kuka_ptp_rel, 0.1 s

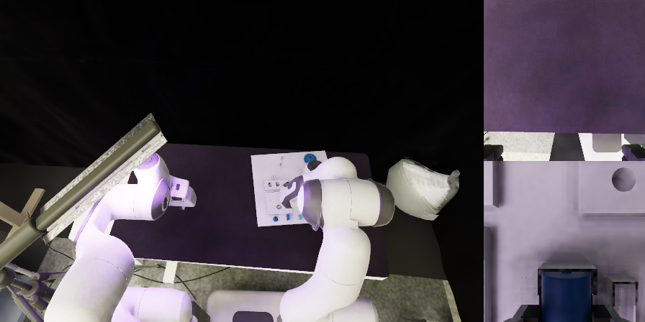R joints -4 25 0 -138 0 163 36, 484 -286 34, -1 0 -100, 8 -100 0, 32. L joints -1 -39 0 -159 1 120 46, 328 243 305, 0 1 -100, -5 -100 -1, 78. Camera -102 -42 1215, 56 3 -83, 2 -100 -3

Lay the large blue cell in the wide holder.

R: PTP_REL {A1 0.02, A2 0.00, A3 -0.02, A4 -0.06, A5 -0.02, A6 0.17, A7 0.02}
R: GRIP(46.6)
